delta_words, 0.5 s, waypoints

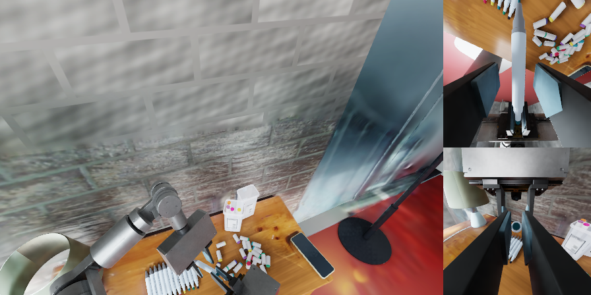R -12 648 205, -77 12 63, 64 1 77, 12. L -54 671 237, 33 90 -28, 64 0 77, 40. Base. Camera 879, 0 66 75, 100 0 0

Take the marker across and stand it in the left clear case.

R right 19 up 15 away 42 tipnear 11 cw 10 tipright 5 close 6 L left 7 up 38 near 2 tipaway 0 open 1 B500500499
